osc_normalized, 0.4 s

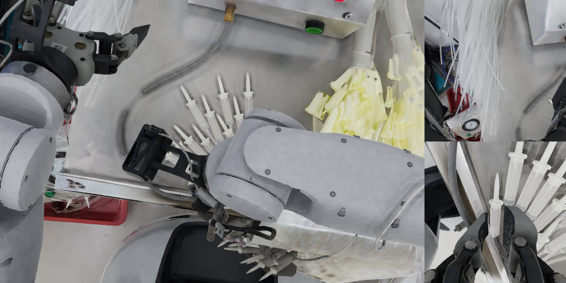R 250 81 20, -16 26 -95, 93 -27 -24, 16. L 450 240 155, 77 -13 -62, -17 -99 -1, 121. Camera 288 72 754, 4 0 -100, 15 -99 0

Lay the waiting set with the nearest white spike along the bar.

[-0.003, 0.009, -0.027, -0.024, 0.005, -0.001, 0.98, 0.000, 0.000, 0.000, 0.000, 0.000, 0.000, -1.00]
